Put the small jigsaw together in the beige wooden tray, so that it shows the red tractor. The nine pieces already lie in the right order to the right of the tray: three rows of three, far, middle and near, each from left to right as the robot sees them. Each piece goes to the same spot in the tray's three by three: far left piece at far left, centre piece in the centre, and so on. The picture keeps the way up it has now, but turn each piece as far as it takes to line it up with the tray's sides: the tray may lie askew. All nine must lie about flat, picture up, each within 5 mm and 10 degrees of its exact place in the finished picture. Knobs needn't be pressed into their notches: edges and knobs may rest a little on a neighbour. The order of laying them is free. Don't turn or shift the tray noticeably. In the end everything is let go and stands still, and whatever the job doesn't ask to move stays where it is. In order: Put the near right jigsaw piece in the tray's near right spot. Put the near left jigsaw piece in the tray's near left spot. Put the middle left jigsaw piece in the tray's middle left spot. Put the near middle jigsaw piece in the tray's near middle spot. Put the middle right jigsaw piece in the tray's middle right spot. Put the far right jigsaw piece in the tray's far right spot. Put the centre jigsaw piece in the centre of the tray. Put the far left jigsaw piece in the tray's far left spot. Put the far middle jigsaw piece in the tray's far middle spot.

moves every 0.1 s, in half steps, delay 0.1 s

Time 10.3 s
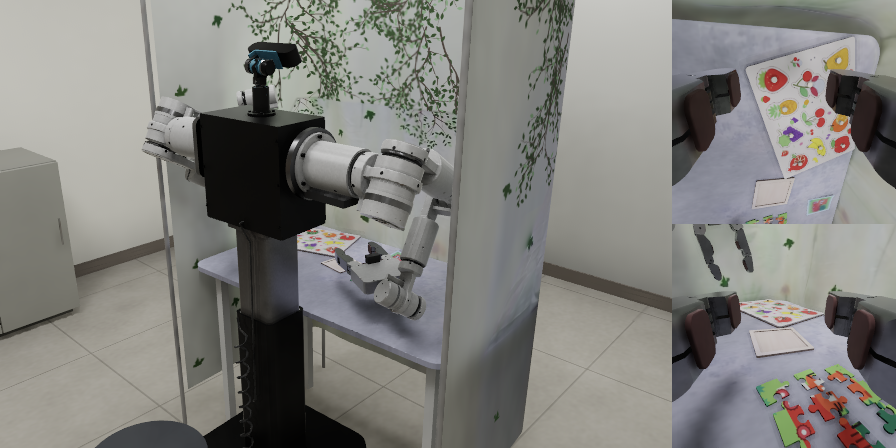C520 R517694717471503596596499529101e571624651 L441686796517597519564474572102e444645733

R552544422492532509500e472588466
R541538428492526506500e474572469
R532530439493520504500e478554474
R524522454496514501500e483538480
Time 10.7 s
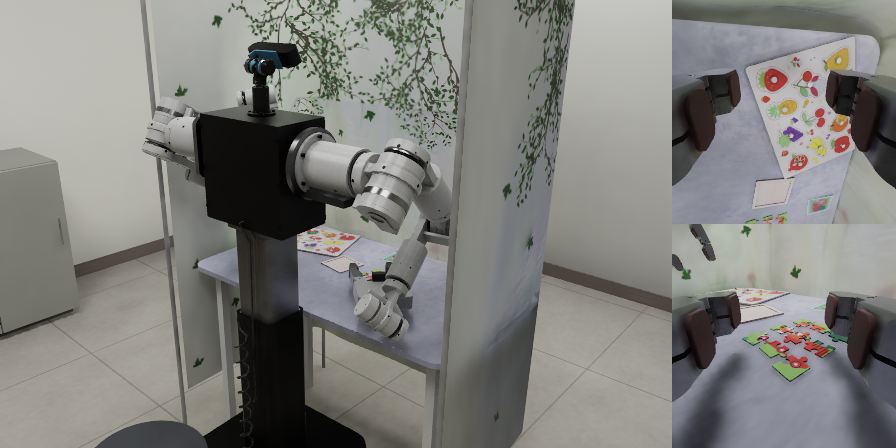C520 R528702702493507600600506506101e566640645 L441686796517597519564474572102e444645733

R512512471497508500500e490522488
R504504489e497506497
R500502497
hold
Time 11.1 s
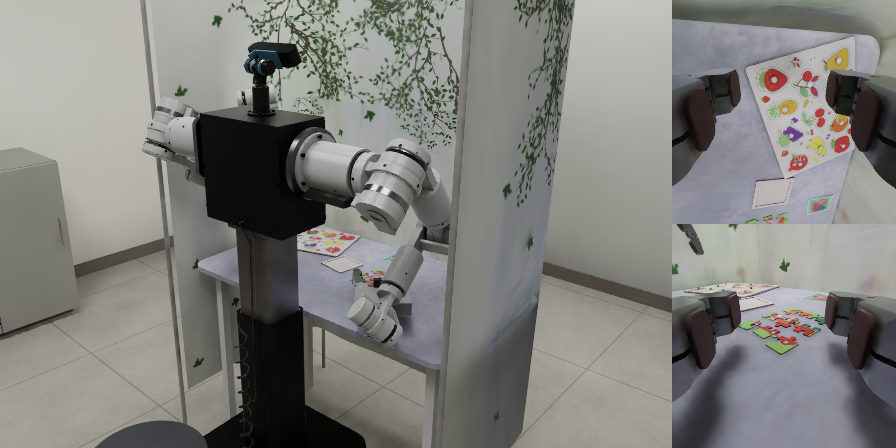C520 R531704697498509600600506501101e564645642 L441686796517597519564474572102e444645733

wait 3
R498502501500500500467
R498504501500500500467
R500504500
R500504500
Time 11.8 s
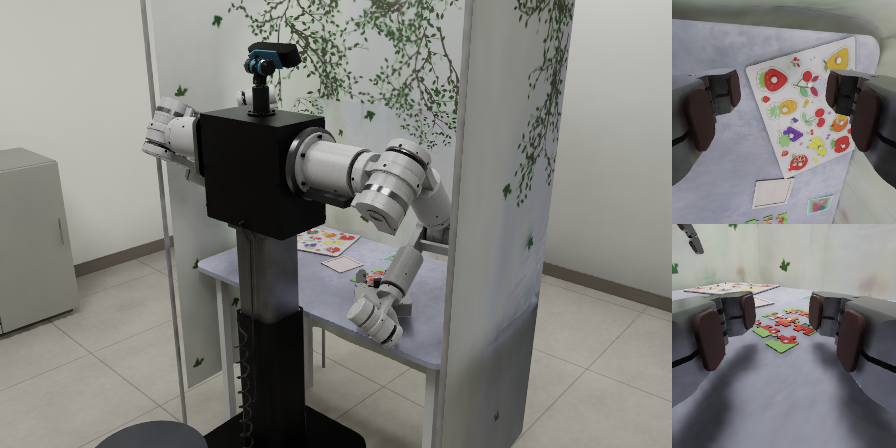C520 R531704697498509600600506501069e564645642 L441686796517597519564474572102e444645733

R500504500
R498506501
R498506501499498498500
R499504498
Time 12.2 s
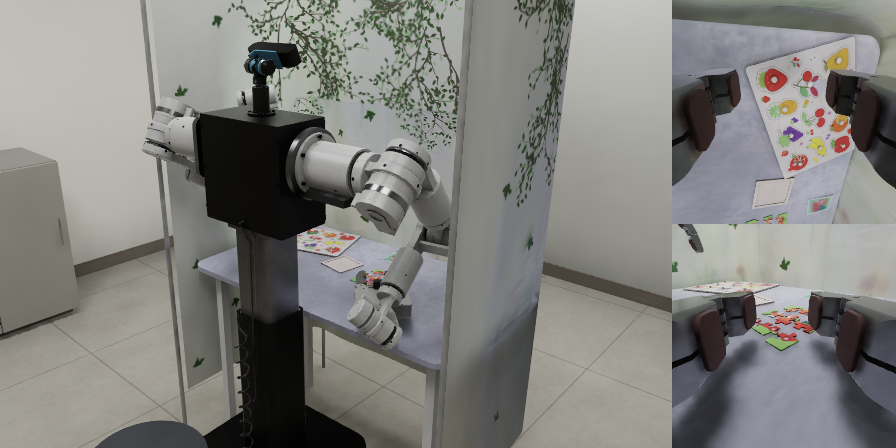C520 R531705697498509600600505501068e564646642 L441686796517597519564474572102e444645733

R500504500
R498504501
R498504501
R498506501502500499500
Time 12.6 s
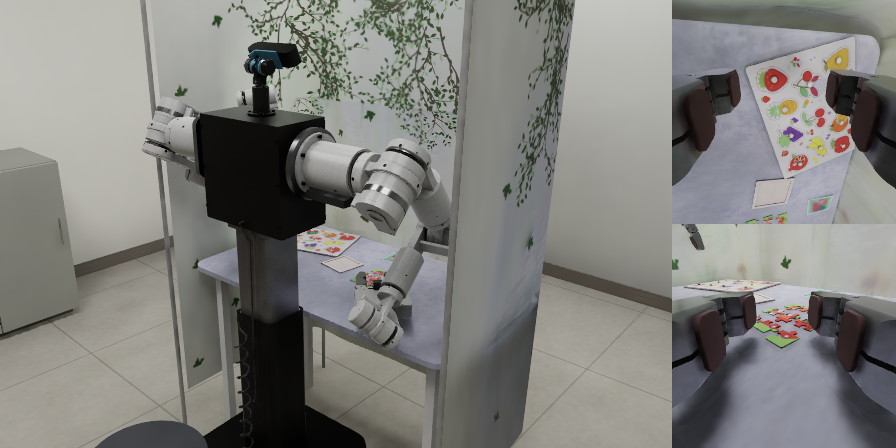C520 R531706697498509600600505502068e564646642 L441686796517597519564474572102e444645733

R500506500
R499506498
R499504498
R498504501
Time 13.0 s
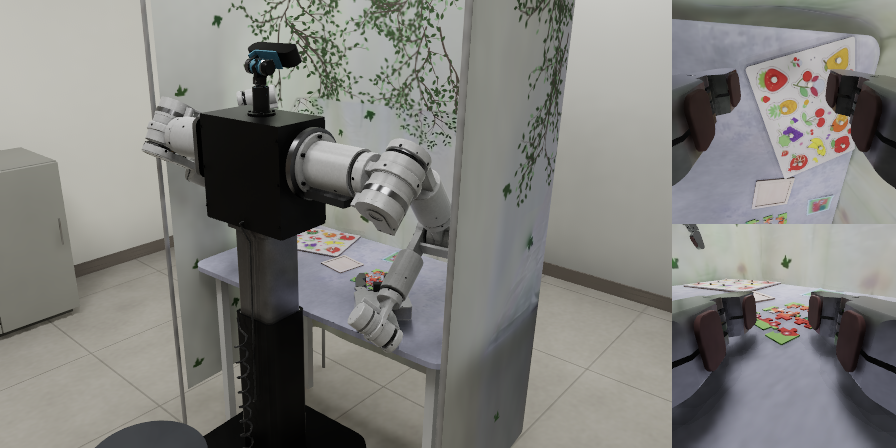C520 R530707697498509600600504502068e564647641 L441686796517597519564474572102e444645733

R498504501
R500504500
R500504500
R500504500
